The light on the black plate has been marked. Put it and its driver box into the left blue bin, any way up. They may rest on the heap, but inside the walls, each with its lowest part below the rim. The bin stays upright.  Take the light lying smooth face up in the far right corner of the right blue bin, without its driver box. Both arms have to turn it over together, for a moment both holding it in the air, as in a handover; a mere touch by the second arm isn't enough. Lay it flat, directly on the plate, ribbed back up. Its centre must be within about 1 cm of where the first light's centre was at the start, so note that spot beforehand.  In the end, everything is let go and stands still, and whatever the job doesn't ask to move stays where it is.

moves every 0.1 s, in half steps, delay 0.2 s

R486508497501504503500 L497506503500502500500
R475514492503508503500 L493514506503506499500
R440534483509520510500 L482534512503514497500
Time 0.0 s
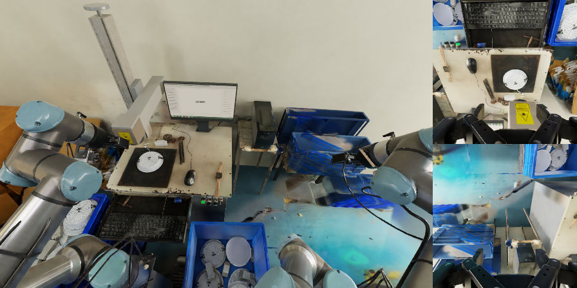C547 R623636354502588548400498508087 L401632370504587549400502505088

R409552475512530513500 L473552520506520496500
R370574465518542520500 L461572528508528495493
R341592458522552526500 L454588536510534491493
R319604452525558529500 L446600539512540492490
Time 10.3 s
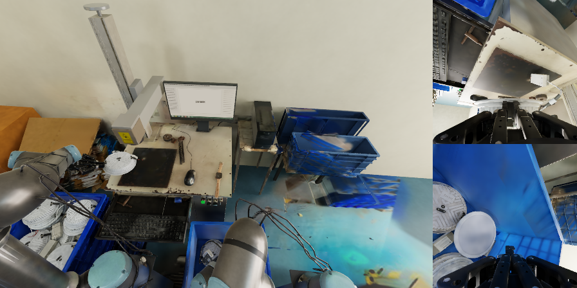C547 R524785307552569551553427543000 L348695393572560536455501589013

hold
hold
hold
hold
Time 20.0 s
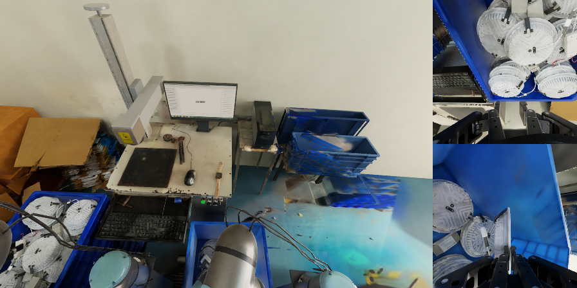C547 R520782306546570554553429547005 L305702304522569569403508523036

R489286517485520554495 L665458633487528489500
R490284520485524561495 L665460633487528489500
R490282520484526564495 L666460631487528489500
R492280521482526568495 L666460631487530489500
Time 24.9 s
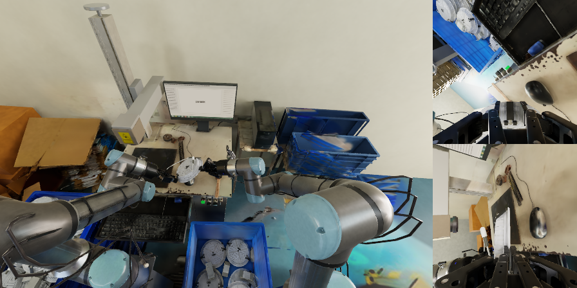C547 R480688382418550529547587484005 L448702374573568509448546571036

L510512502499500502464
L506508500499500502464
L504504501500500500464
hold
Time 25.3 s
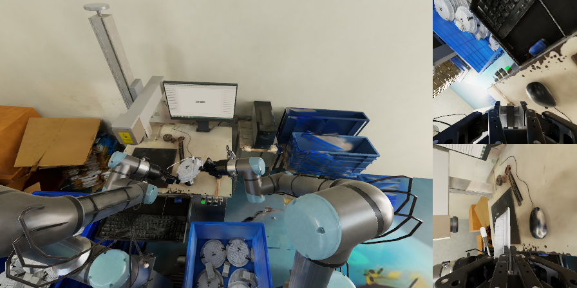C547 R480688383419550529547587484005 L450704374572568509447546571036

L500502500500500500473
L500500500500500500487
L500500500500500500487
R498500499501500503495 L498500499499500502487
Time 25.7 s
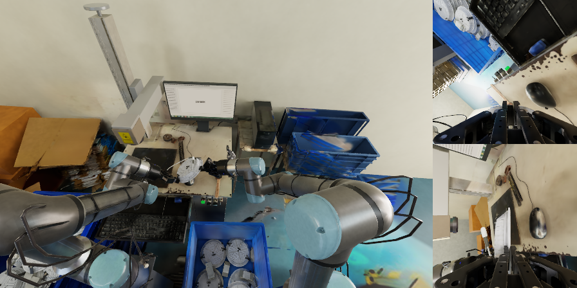C547 R480688383419550529547587484005 L450705374572568509447546571013

R498502499 L497500501
R496504500502500507495 L492500503502500507490
R493508502503500510495 L487498506503500510490
R490512503503500514495 L482496508506500513490
R488514504504500517495 L477494508507500516490
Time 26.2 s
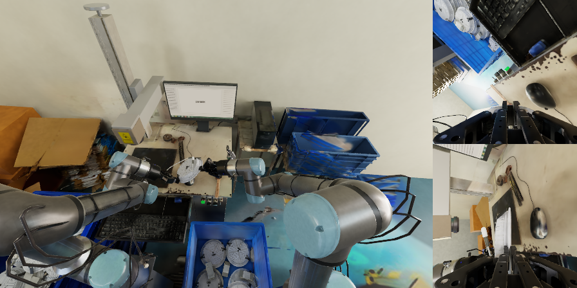C547 R479688383418548530546588484006 L450705374571570509447546571013

R485516505505500519540 L475494510508500518490
R483516504507500520540 L473494509509500521490
R483518506507500520540 L472494511509500521490
R483518506507500520540 L472492511509500521490
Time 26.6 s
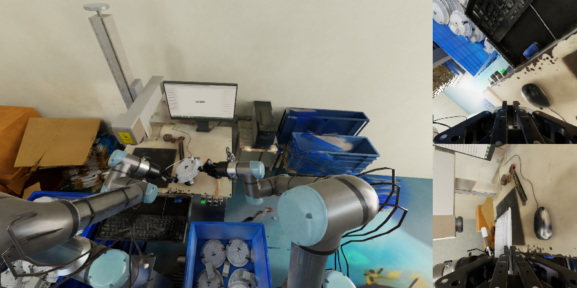C547 R478690383414541531539591486006 L447704375566574511444540572013

R494512504505500515528 L466494515508498523490
R504506500503500510512 L461496517507494522490
R526494493 L442504527506484524490
R544486487 L426512536505474526490
